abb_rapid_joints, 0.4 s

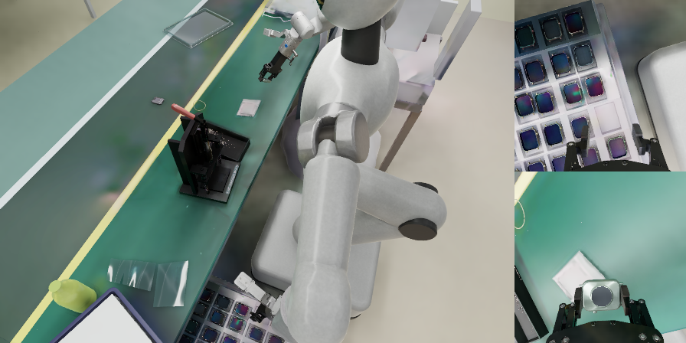R joints 77 100 -109 -117 140 19 -24, 338 -368 428, 46 24 -86, -49 -74 -47, 47. L joints 31 73 57 -81 -64 -21 4, 70 442 171, 39 -13 -91, -26 -97 2, 53. Camera 1 640 1249, 20 -54 -82, -94 -35 0
T_ROB_R: MoveAbsJ [76.9,100.2,-108.8,-116.7,139.8,18.7,-23.9], vmax, fine, tool0;
T_ROB_R: g_MoveTo 46.7;
T_ROB_L: MoveAbsJ [30.7,72.7,57.4,-81.3,-64.2,-21.5,4.0], vmax, fine, tool0;
T_ROB_L: g_MoveTo 53.5;

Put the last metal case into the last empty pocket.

T_ROB_R: MoveAbsJ [69.2,102.6,-109.4,-118.9,140.7,20.9,1.4], vmax, fine, tool0;
T_ROB_R: g_MoveTo 34.7;
T_ROB_L: MoveAbsJ [42.4,87.2,54.9,-98.2,-47.3,-36.3,13.0], vmax, fine, tool0;
T_ROB_L: g_MoveTo 54.0;
